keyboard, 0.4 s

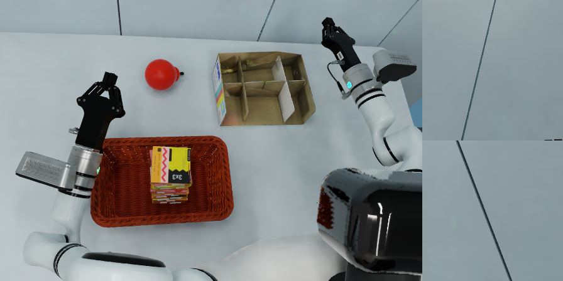R 371 662 604, -30 4 95, 89 36 27, 2. L -93 640 397, 24 -34 91, 92 -23 -32, 3. Camera 928, 14 91 40, 99 -15 0

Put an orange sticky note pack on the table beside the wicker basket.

R> a39 f11 s24 k11 q7 l17 x2 L> d2 f3 w4 k11 e3 j16 x3
